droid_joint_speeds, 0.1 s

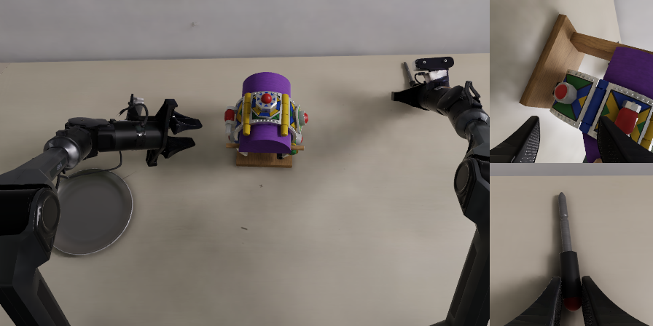R joints -19 143 -104 29 16 -38, 608 -400 17, 67 0 -74, 1 -100 0, 15. L joints 1 119 -69 -80 56 24, 434 136 122, 32 -80 -51, 37 -39 84, 44. Camera 10 -1 872, 43 3 -90, 1 -100 -3

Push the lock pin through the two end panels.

[0.01, -0.23, -0.01, -0.32, 0.22, 0.34, 1.00, 0.00, 0.00, 0.00, 0.00, 0.00, 0.00, 0.54]
